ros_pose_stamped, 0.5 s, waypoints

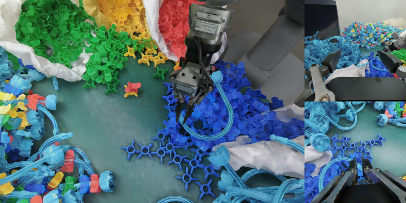R 643 55 108, 45 28 -85, 51 -86 -1, 13. L 418 339 387, 93 -26 -26, -26 -96 2, 88. Camera 801 144 541, -28 -35 -89, -76 65 -2
right_pose: {position: {x: 0.6431, y: 0.0551, z: 0.1078}, orientation: {x: -0.927, y: -0.254, z: -0.265, w: 0.080}}
right_gripper: {position: 0.0134}
left_pose: {position: {x: 0.4184, y: 0.3387, z: 0.3873}, orientation: {x: 0.787, y: -0.097, z: 0.603, w: 0.090}}
left_gripper: {position: 0.0882}

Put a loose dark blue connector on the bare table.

right_pose: {position: {x: 0.7340, y: -0.0193, z: 0.0633}, orientation: {x: -0.912, y: -0.281, z: -0.287, w: 0.090}}
